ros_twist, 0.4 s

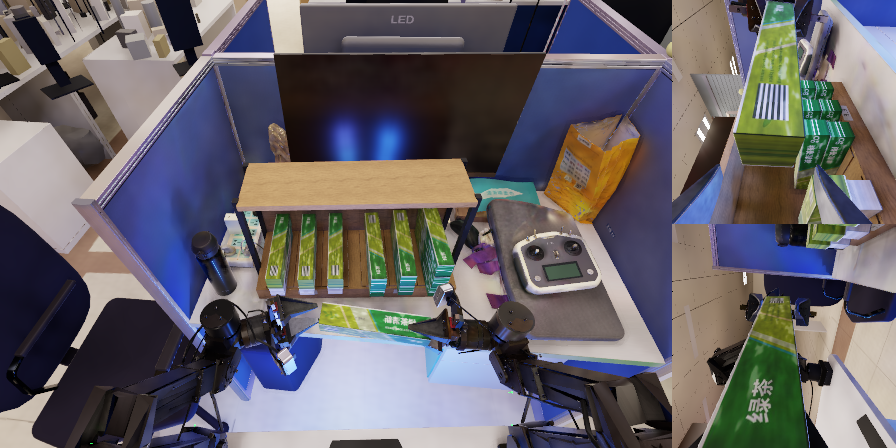R 205 -100 189, 10 100 0, 8 -1 -100, 33. L 249 102 191, 27 -96 0, -1 -1 -100, 62. Camera -84 36 849, 66 1 -75, -1 -100 -3

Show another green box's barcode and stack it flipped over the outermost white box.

right_twist: {linear: {x: 0.000, y: 0.000, z: 0.001}, angular: {x: 0.00, y: 0.00, z: 0.00}}
right_gripper: {position: 0.022}
left_twist: {linear: {x: 0.000, y: 0.000, z: 0.001}, angular: {x: 0.00, y: 0.00, z: 0.00}}
left_gripper: {position: 0.063}
